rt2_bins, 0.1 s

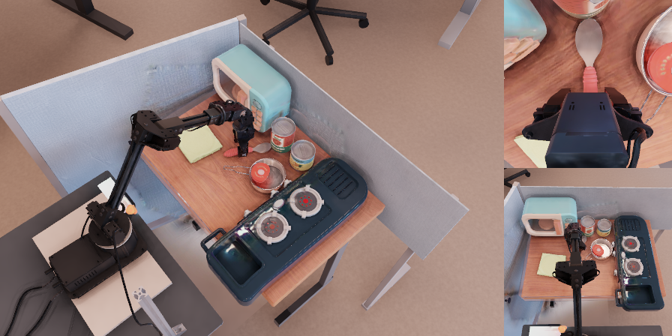R 406 35 28, 2 -1 -100, -46 -89 0, 41. Camera -10 -542 1068, 33 41 -85, 79 -62 0

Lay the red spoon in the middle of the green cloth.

0 128 128 125 128 128 128 79
